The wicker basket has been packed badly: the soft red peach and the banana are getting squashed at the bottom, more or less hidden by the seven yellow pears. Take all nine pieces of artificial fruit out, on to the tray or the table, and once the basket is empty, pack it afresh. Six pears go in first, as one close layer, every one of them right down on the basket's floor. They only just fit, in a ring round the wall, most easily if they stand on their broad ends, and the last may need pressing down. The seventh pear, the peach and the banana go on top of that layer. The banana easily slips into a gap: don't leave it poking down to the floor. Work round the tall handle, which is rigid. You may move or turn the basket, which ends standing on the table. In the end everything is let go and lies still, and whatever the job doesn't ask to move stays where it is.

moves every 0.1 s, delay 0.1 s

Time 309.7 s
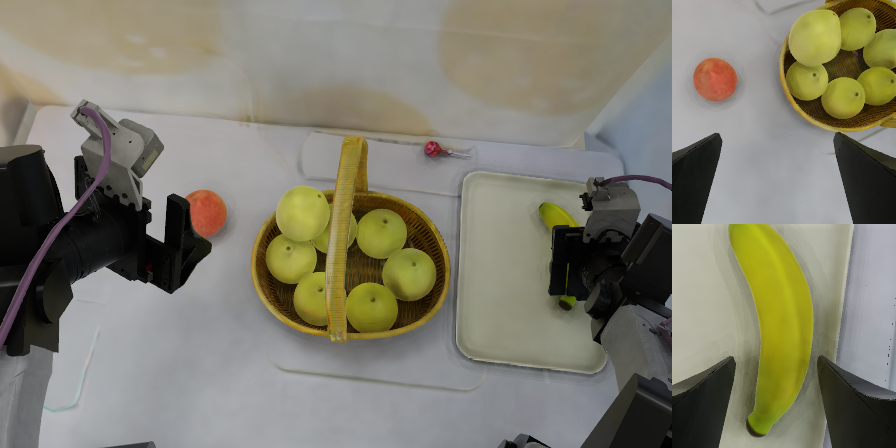C566 R590713330506571570600491500062 L457661320551559563584481450085

R504506513
R504504512
R504500512502502499500
R504499512502502499500
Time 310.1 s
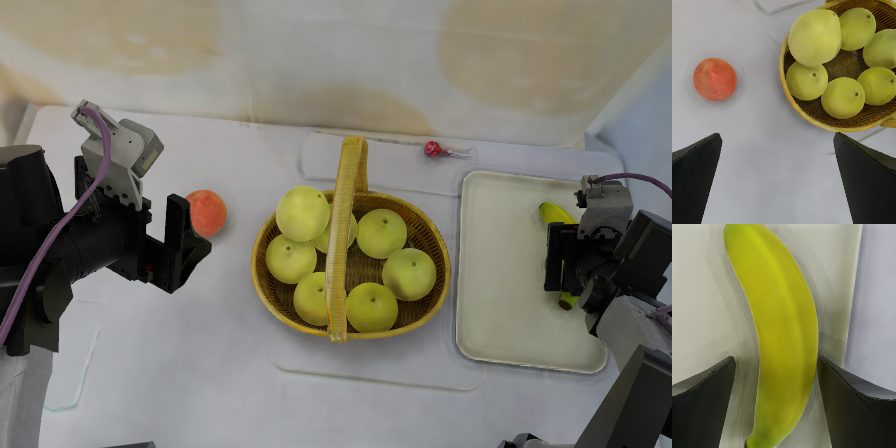C566 R590716332506571570600492500062 L457661320551559563584481450085

R504501512
R505503511
R505505510
R504505506
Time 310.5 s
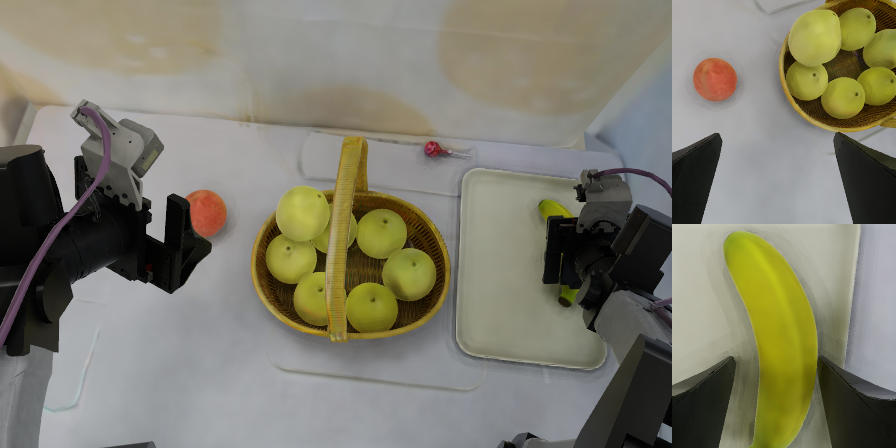C566 R590716335506569572600492499062 L457661320551559563584481450085

R503505503
R503505501499501499491
R503504501499501499491
R503505500498501499494
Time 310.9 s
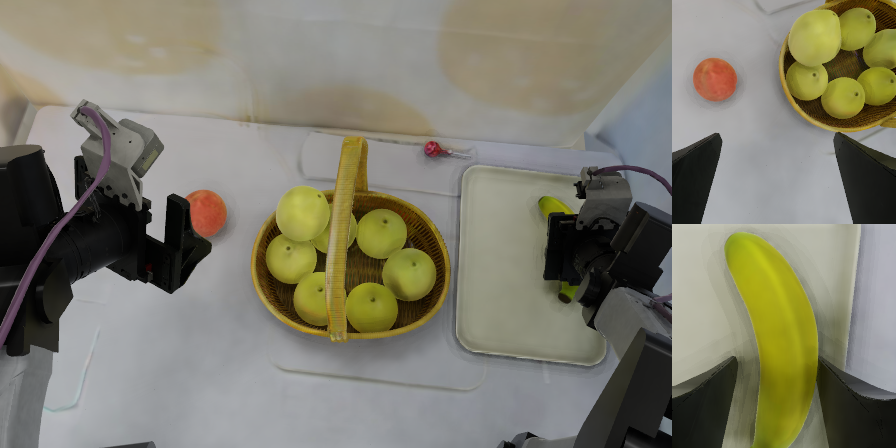C566 R590716336506569572600492499054 L457661320551559563584481450085

R505504499
R505504500
R505504500
R505504500498501499476
R505504500498501499476
